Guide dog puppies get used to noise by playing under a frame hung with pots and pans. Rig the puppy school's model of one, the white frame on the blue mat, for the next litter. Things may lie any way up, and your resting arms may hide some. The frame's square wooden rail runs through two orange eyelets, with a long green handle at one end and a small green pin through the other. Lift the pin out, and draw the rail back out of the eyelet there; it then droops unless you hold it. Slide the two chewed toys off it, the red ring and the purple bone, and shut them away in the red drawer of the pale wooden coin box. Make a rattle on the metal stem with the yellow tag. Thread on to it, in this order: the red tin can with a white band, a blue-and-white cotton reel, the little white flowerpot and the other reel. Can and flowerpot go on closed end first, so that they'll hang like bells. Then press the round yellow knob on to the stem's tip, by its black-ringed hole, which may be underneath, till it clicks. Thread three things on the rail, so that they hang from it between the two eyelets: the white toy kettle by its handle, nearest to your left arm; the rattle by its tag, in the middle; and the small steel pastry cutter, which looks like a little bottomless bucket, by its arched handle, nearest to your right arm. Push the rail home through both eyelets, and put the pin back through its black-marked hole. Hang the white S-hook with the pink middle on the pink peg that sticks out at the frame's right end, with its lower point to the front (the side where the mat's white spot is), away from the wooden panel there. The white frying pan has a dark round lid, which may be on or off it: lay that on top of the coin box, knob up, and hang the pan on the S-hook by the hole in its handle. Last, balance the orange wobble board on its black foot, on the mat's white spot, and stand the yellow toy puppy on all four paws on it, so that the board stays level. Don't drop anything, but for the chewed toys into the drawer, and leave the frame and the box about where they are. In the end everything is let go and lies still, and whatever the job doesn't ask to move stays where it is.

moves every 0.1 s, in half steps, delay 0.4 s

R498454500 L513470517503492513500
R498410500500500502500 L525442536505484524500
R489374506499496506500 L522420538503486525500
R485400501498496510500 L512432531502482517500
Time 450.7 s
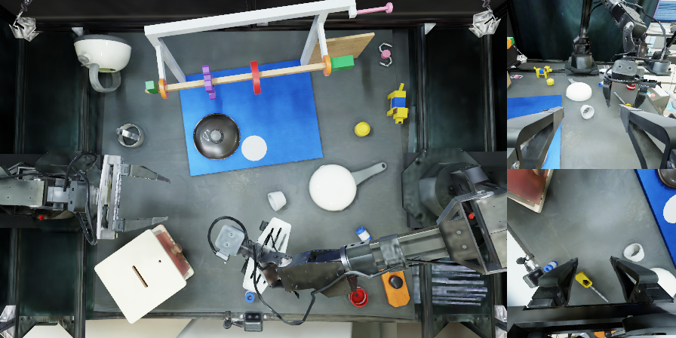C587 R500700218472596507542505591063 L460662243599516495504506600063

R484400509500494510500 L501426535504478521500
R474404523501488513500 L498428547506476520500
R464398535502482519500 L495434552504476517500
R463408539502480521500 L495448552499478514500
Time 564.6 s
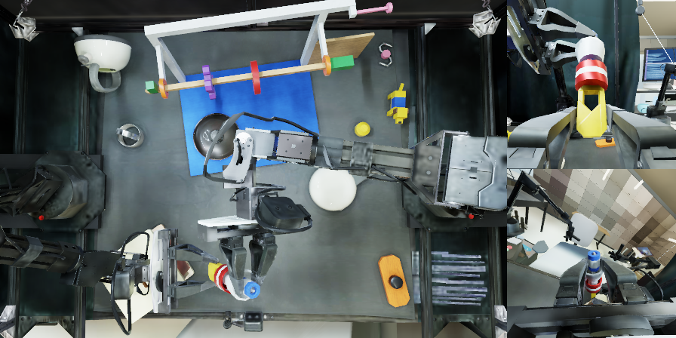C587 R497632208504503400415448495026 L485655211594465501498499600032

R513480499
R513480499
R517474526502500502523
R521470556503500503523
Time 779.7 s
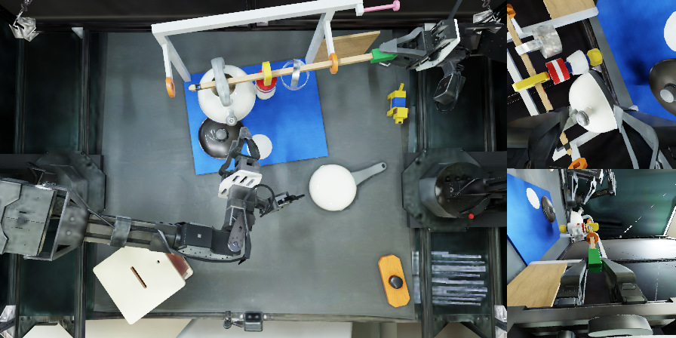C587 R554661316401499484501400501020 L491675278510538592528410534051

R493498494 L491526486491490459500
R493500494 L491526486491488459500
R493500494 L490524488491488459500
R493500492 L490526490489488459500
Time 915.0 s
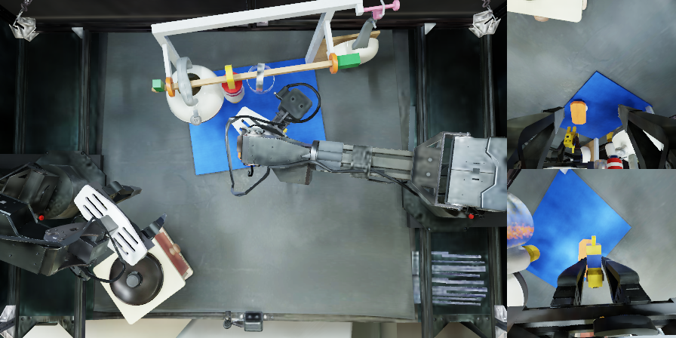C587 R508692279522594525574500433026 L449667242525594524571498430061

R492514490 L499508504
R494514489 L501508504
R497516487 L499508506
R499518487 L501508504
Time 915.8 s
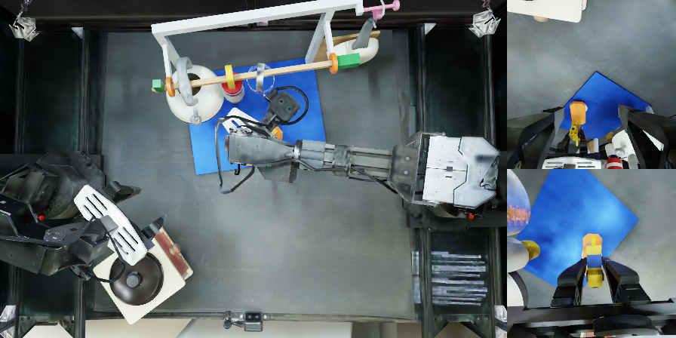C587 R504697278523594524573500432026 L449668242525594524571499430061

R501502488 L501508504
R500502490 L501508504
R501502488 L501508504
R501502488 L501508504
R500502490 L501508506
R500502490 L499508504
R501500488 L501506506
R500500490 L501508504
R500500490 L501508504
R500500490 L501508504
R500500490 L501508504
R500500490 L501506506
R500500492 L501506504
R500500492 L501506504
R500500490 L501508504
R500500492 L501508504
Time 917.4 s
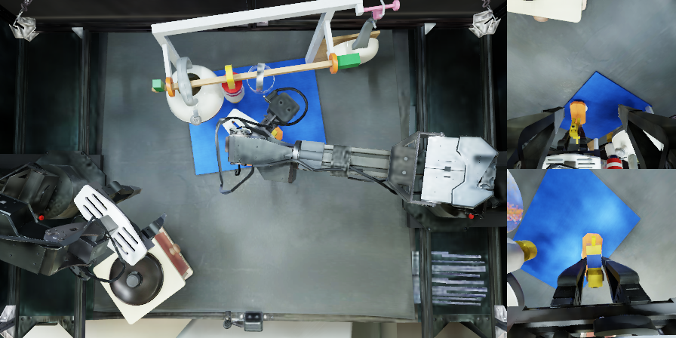C587 R504698278523594524573500432026 L449668242525594524571499430061

R502500492 L501508504
R500500492 L499508504
R499500494 L501508504
R500500492 L501508506
R500500492 L501508504
R500500492 L501506504
R495504493498504500490 L501508506
R491506496500508502490 L501508506
R488508497500510502490 L501508504
R488506499499510504490 L501506504
R492508500500508502490 L501508504
R494508501 L499508504
R496508501 L501508504
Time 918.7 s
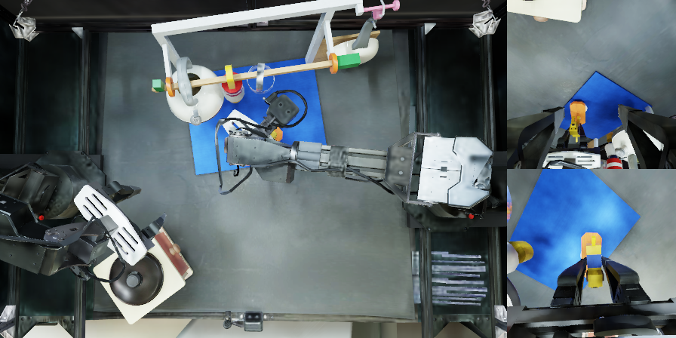C587 R504700278524594523571499429026 L449668242525594524571499430061

R498508502 L501508504
R498508498 L501508504
R504514499 L501508504
R504514501 L501508504
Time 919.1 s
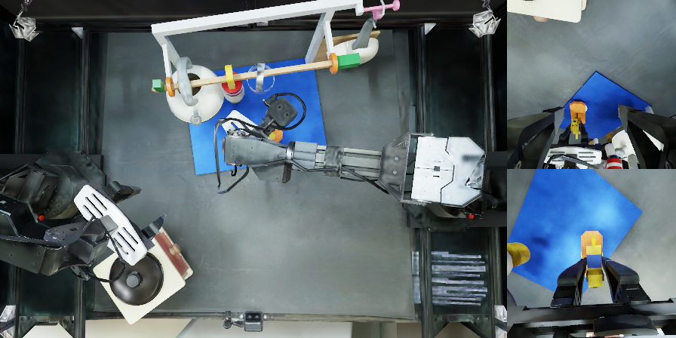C587 R503702277524594522569500427026 L449668242525594524571499430061

R504514499 L499508504
R500500500 L499508504
L499508506
L501506504
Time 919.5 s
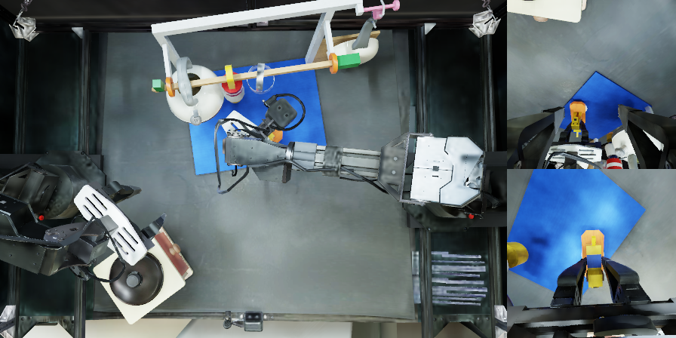C587 R503703277523595522569500427026 L449668242525594524571499430061

L501506504
R500500500500500500529 L501508504
R502500498498500498529 L501508504
R500498500500500500520 L501508504
L501508504
R490468492 L501506504
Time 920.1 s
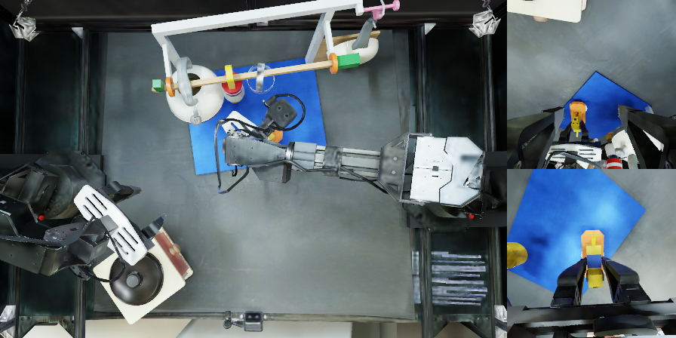C587 R503703277524595522569500427034 L449668242525594524571499430061

R481436486499498504500 L501506504
R480420481 L501508504
R483416476499498506500 L501508504
R508418463501490504500 L501508504
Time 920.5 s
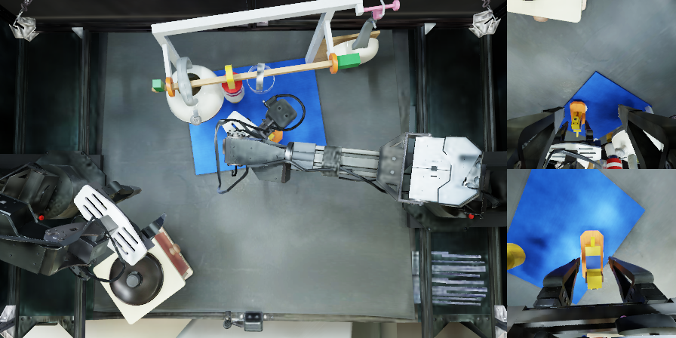C587 R503703277525594522568499427054 L449668242525594524571499430061

R530420455502482502500 L501506504
R548430447501476504500 L501508504
R559446445499476504500 L501508504
R557458453500478502500 L501508504
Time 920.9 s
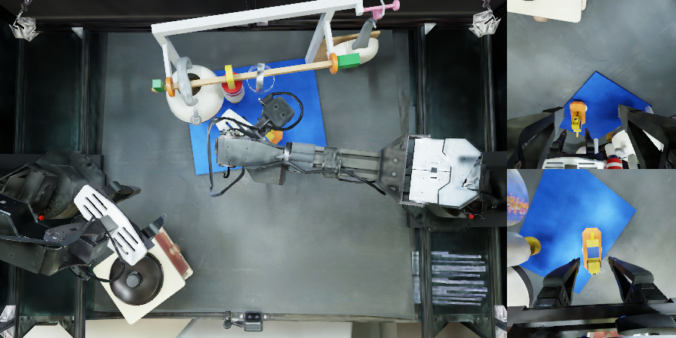C587 R502692275525594522568499427054 L449668242525594524571499430061

R559464454500478502500 L501508504
R564466452500476502500 L499508504
R559466456502478502500 L501508504
R561468454500478502500 L501508504
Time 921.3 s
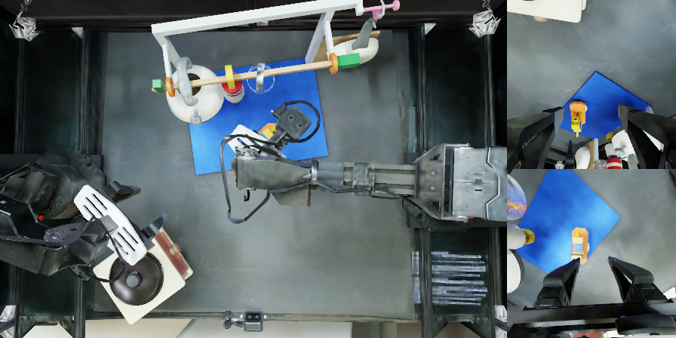C587 R511683266521594525577499436054 L449668242525594524571499430061

R561468454500478502500 L501506504
R558470457500478500500 L501508504
R539480470500484500500 L499508504
R534486475500486500500 L501508504
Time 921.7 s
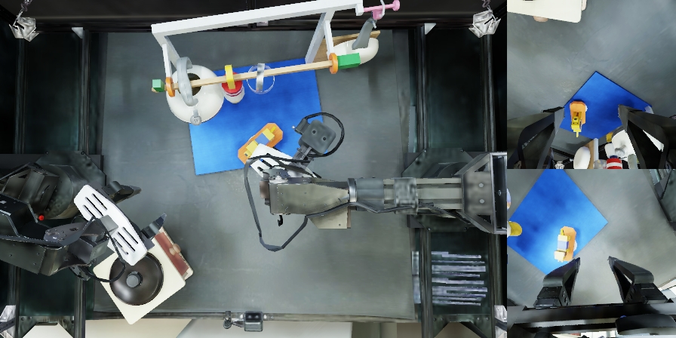C587 R521678259518595527584499446054 L449668242525594524571499430061

R531486478500488500500 L501508506
R529486478500488500500 L501508504
R527488479500488500500 L499508504
R524490485500490500500 L501508504
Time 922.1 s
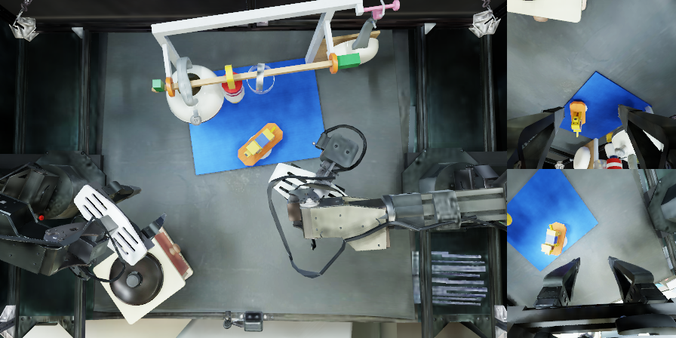C587 R529675253515595529589500454054 L449668242525594524571499430061

R519492486500492500500 L501508504
R517494487500492498500 L501508504
R517494487500492498500 L501508504
R517494487500492498500 L501506504
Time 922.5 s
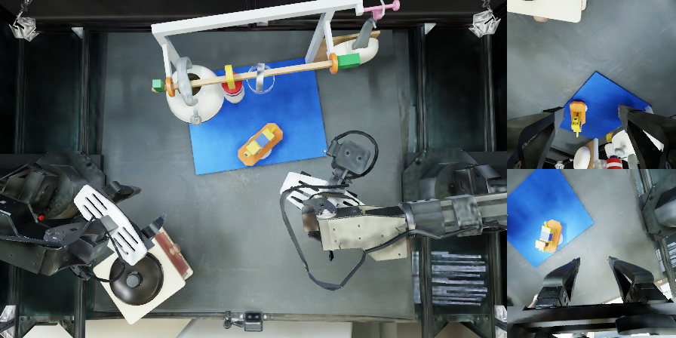C587 R533672250513595529591500459054 L449668242525594524571499430061

R515494489500494500500 L499508504
R512496492 L500508502
R507498495 L500506502
R505500497 L500506502
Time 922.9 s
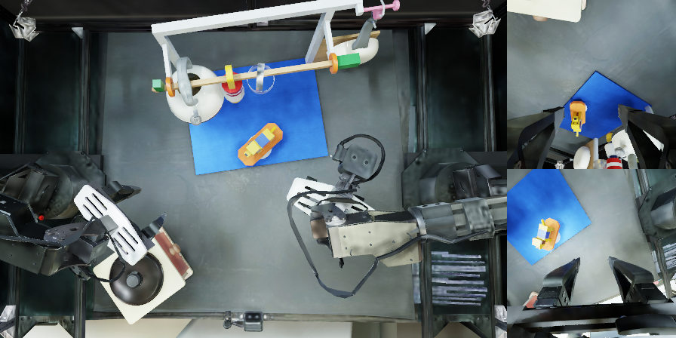C587 R535671248513595530592500461054 L449668242525594524571499430061

R503500497 L500508502
L500506502
L500506502
L500506502
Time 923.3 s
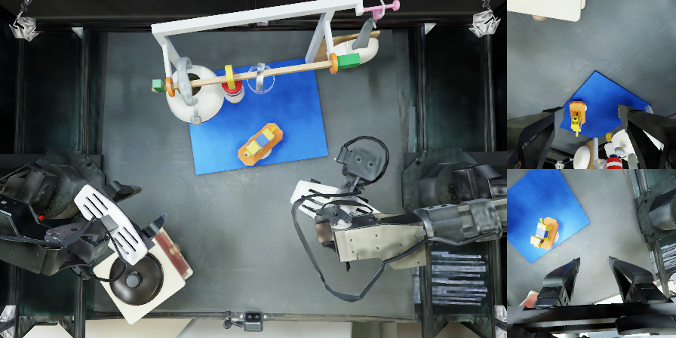C587 R536671248512595530593500462054 L449668242525594524571499430061

L500506502
L500506502
L500508502
L500506502
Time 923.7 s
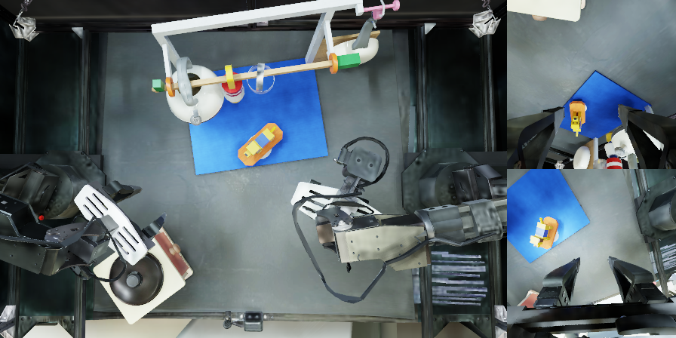C587 R537671247512595530593500463054 L449668242525594524571499430061

L500506502
L500506502
L498506502
L500506502
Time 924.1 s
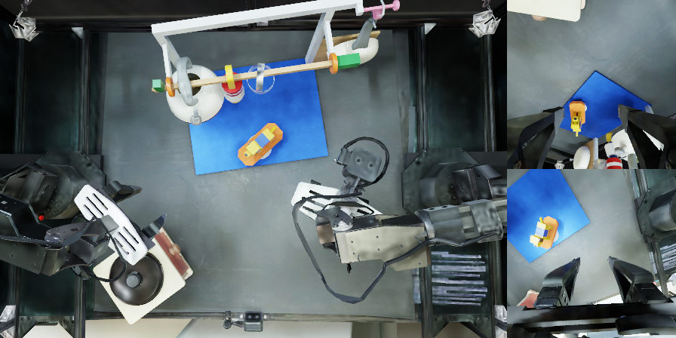C587 R537671247512595530593500463054 L449668242525594524571499430061

L500506502
L500506502
L500506502
L500506502
